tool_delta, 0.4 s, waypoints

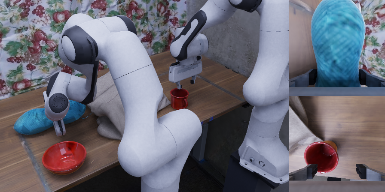R 209 742 1269, 9 98 -19, 78 5 62, 78. L -399 778 1058, -33 68 66, -30 -74 61, 73. Camera 856, 0 54 84, 100 0 0

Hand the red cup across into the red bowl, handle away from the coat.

R500500503500500500461 L500494503501500499492
